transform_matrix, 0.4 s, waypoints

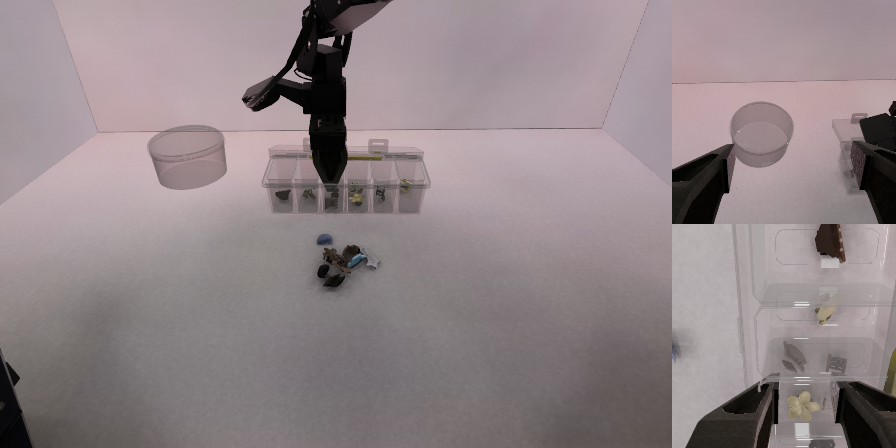R 412 25 57, 2 0 -100, 100 1 2, 28. L 270 268 335, 90 -12 -42, -9 -99 10, 69. Camera -101 11 337, 81 1 -59, 1 -100 -1
right matrix: -0.009 1.000 0.017 0.412 1.000 0.009 0.002 0.025 0.002 0.017 -1.000 0.057; gripper: 0.028
left matrix: 0.429 -0.089 0.899 0.270 0.049 -0.991 -0.121 0.268 0.902 0.096 -0.421 0.335; gripper: 0.069

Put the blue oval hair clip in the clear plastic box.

right matrix: -0.002 1.000 -0.001 0.401 1.000 0.002 -0.005 0.019 -0.005 -0.001 -1.000 0.082; gripper: 0.027
left matrix: 0.429 -0.089 0.899 0.270 0.046 -0.992 -0.121 0.268 0.902 0.094 -0.421 0.335
